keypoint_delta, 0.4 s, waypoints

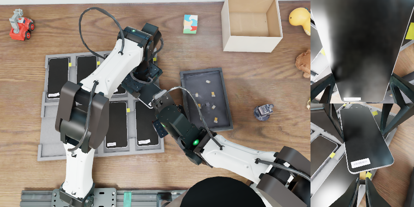R -1 802 259, -43 63 65, 84 1 54, 11. L -51 806 335, 5 99 -12, 67 5 74, 76. Camera 885, -2 94 33, 100 2 0

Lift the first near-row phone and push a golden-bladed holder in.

R500499501507498505488498493 L497495502483499498522501508
